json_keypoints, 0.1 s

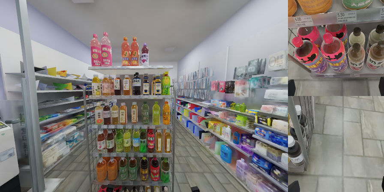R 599 -283 -703, 78 -7 -62, 4 -99 16, 89. L 605 297 -687, 80 10 -59, 0 -99 -16, 89. Base. Camera 129 58 61, 100 0 -9, 0 -100 -1
{"right": {"points": [505.2, -275.3, -628.5, 596.8, -229.6, -711.5, 601.4, -337.3, -694.1]}, "left": {"points": [509.5, 285.1, -616.3, 605.6, 243.2, -696.3, 605.1, 351.1, -678.6]}, "base": [0.0, 0.0, 0.000]}

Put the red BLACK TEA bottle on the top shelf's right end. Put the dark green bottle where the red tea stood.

{"right": {"points": [505.2, -275.5, -628.5, 596.8, -229.8, -711.5, 601.4, -337.5, -694.0]}, "left": {"points": [509.6, 285.2, -616.1, 605.7, 243.2, -696.1, 605.3, 351.1, -678.5]}, "base": [8.9, 0.2, -0.005]}
